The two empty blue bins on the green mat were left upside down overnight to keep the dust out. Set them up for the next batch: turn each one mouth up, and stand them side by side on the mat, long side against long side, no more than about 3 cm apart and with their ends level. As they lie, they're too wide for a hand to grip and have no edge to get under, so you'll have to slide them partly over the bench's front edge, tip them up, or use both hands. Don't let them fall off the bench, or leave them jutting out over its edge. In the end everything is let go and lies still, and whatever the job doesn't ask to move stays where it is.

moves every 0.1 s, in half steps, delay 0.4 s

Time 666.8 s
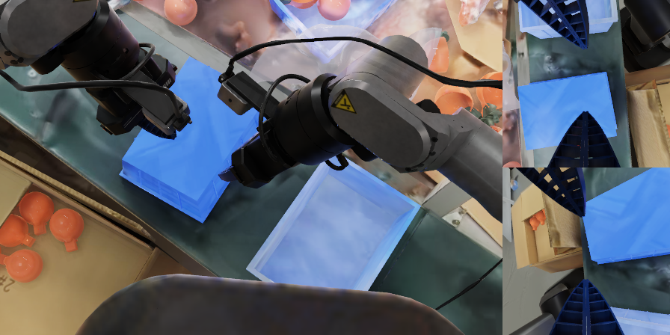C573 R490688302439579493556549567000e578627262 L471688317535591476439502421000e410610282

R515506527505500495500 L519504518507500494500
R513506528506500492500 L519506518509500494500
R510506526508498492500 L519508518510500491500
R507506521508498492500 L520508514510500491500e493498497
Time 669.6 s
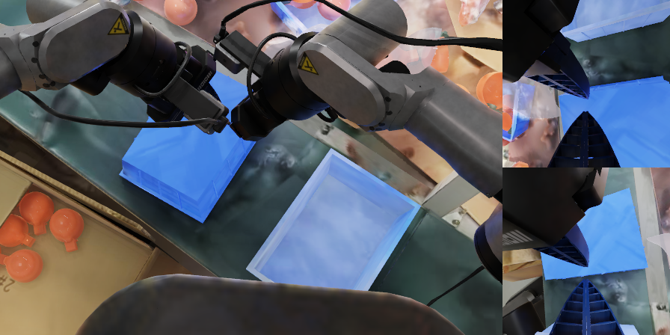C573 R493694323454588509562525574000e568622270 L488695328550586496441531425000e413614282

L501500498
L503500497
hold
hold
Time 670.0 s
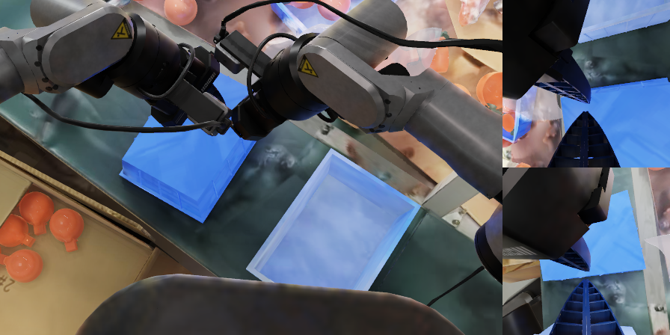C573 R494695323454588509562525574000e568622270 L489695328551586498442533426000e413615282

hold
hold
hold
hold
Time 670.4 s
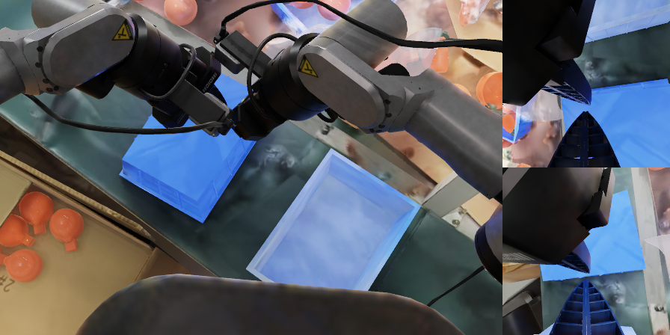C573 R494695323454588509562525574000e569622269 L490695328551586498442533426000e412615281

R507500494 L482504500
R512500489 L465504500
R514508474500498500500 L427510503
R515514459 L400512503
R499534445502492501500 L375528511510488508500
R483548438505488503500 L373538518522478513500
R477548440503488503500 L379542510524478513500e425500442
R480540449501490504500 L384544507522480513500e437506443
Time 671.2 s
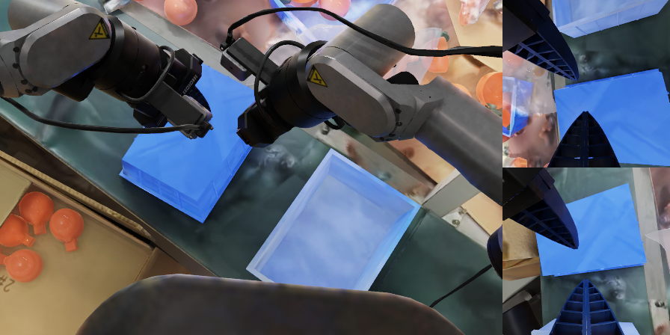C573 R496696320454588509562525574000e572623268 L480697328551586497441533427000e407615279

R486524466501494504500 L419530507516484508500
R488516476 L450518504509490504500
R491506490 L480508501
R495502495 L492504500
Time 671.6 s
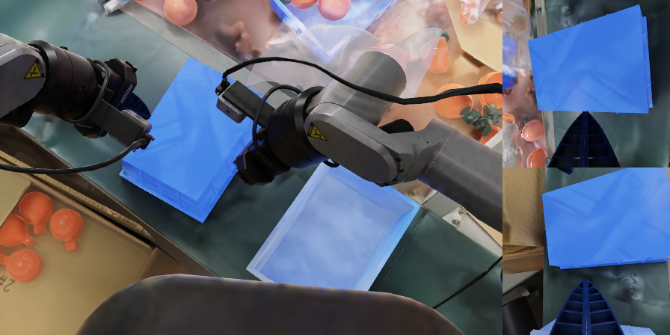C573 R494704309452587508556524579000e576628263 L454704332543589517448539424000e393614270

R493498497
R495498497
R495498497
R495498497
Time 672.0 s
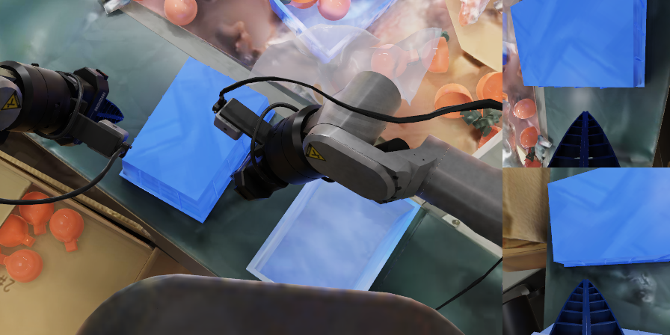C573 R493707306451587508555524580000e576630261 L445707333539589525452542423000e388614265

R496498499
R496498499
R496498499
R496498499
R496498499
R496498499
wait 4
R498514500502498500500 L502512500
R497526503 L504526499
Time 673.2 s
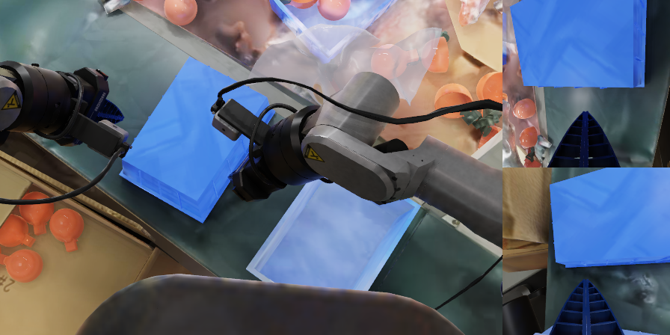C573 R492707305451587508555524580000e575631261 L445707333539589525452542423000e389615265

R493556504 L507556494
R491576506 L507578488500500502500
R490578502 L507580484
R492570502500500500500 L507572486
R494554501 L504554491
R498544500 L504542491
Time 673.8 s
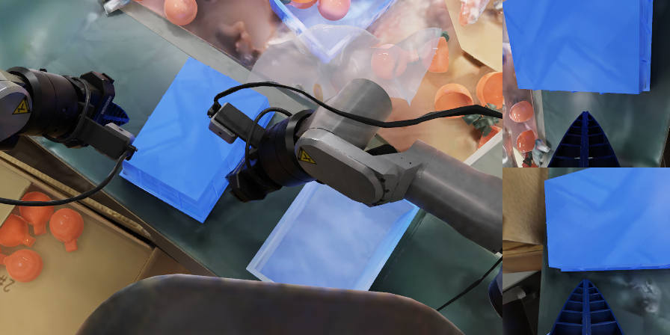C573 R490714307450586508553523581000e573633261 L447714333539588526452543424000e391618265

R500522500 L501522494
R502510500 L499510494
R502504500 L497504497
L497504497
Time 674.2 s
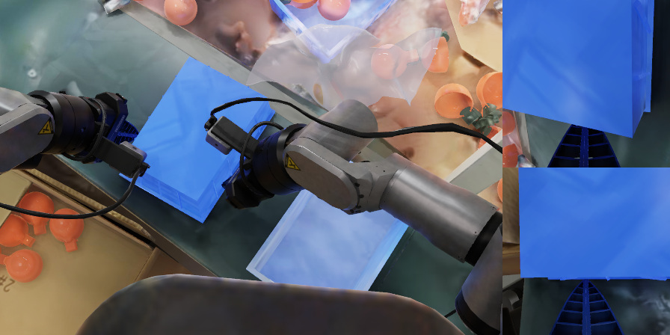C573 R489726308450586508553523582000e566638260 L448726332539589526451543424000e395626266

L497504497
L499504496
L499504496
L499504496
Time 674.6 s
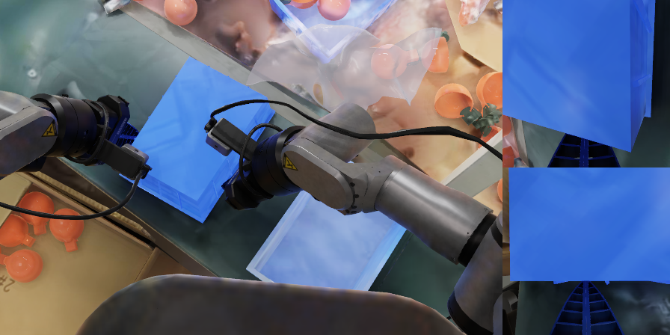C573 R489728308450586508553523581000e564638259 L448728332539589526451543424000e396627266

L497504497
L497504497
L499504496
L499504496
L499504496
L499504496
L499504496
L497504497
L497502497
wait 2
R495500503498502500500 L503502495
R485500508 L510502491
R480498511 L514502490
R480496513 L516500490
R482494512 L515498492
R484490510 L515498492
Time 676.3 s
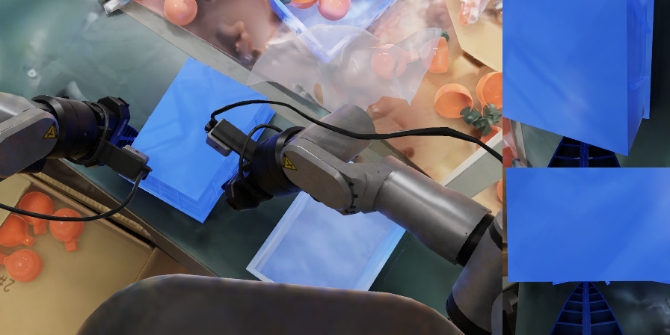C573 R488728308450586508554524581000e564639260 L449728331538589525452543424000e396627266

R483490508 L515498494
R483490508 L517498494
R485490508 L517498494
R485490508 L517498494
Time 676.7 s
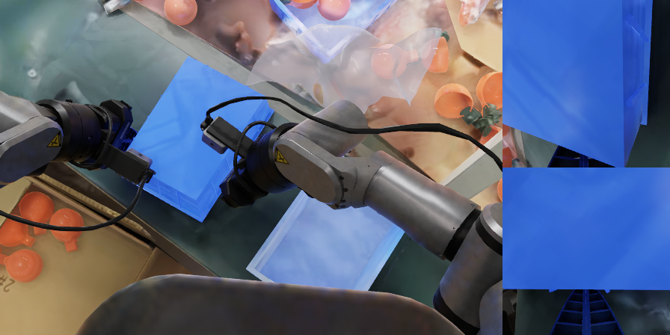C573 R487729308452587506554524580000e561638261 L449729330537589526452543423000e396627266

R486478510 L517486494499504496500
R488466509 L519476495499504496500
R489448507506502501500 L523456494500504492500
R489434507510502498500 L525442494502506489500
R485422497514500497500 L523432486503508485500
R486416491516500496500 L524426482504510483500
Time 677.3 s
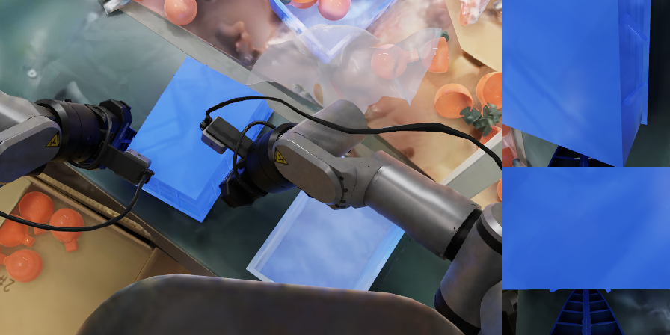C573 R487728308452587506554524580000e562637261 L449727330537589525451542424000e395625265

R481420488516498498500 L522432478503508485500
R481428490514498499500 L520442481503506487500
R483454498508498500500 L519466485502506489500e486498483
R482474504505498503500e498504499 L516488488499504494500e496508491
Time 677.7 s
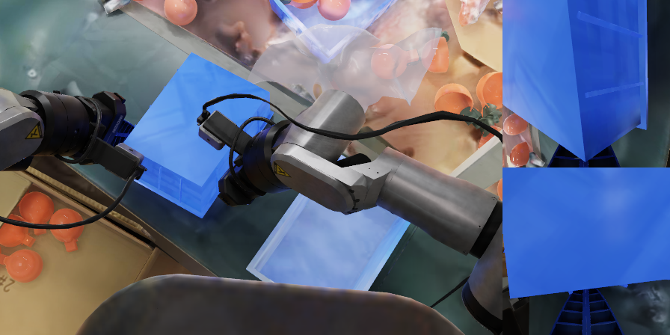C573 R488718307457589512558517580000e568634262 L450717329544586526451547426000e390621263

R488484509e497506497 L518498490
R485486508503500505500 L517498492
R485486508503498505500 L517498492
R485486508503498505500 L517498492
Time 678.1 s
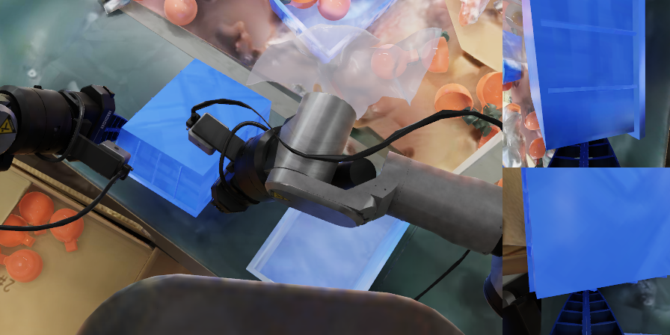C573 R488709304460590517558511581000e571632262 L451708327549583527452552429000e385617260

R486486510 L517498494
R486486510 L517498494
R486486510 L519498492
R486486510 L519498492
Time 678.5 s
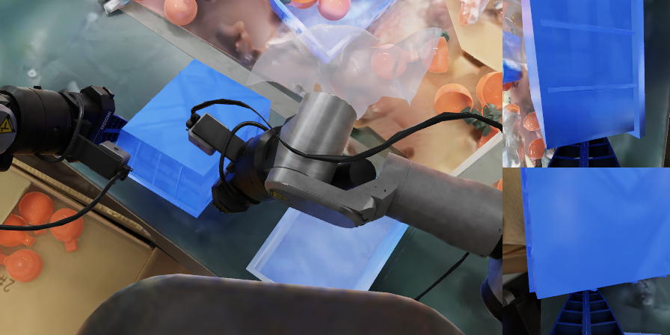C573 R488709304460590517557511581000e571633262 L451708327549583526452551429000e385617259

R486486510 L519498492
R486486510 L519498492
R489468505506502501500 L520478487500504492500
R489450498512502497500 L523460482501508487500
R486426493518500496500 L524442480502510483500
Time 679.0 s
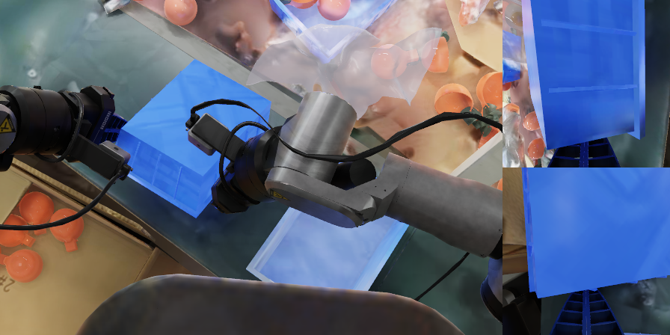C573 R488709304459590517557511581000e571632262 L450708327549583526452551429000e385617259

R489418486517500494500 L527432473502512483500
R488416484518500496500 L527430473502512483500
R491418488518502496500 L527434473502512483500
R494428491514502497500 L528444473501510487500
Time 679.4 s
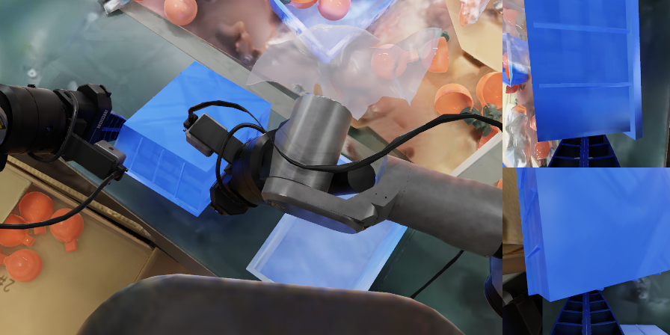C573 R488703303464591522560504580000e572631263 L452701326555579526452555432000e383615257

R495434495512500499500e503450528 L529450475500510490500
R498446499502502508500e520444522 L531460476491508498500e501490506
R500456502495500512500 L531470476483506506500
R501472506486502518500 L533480484478508511500
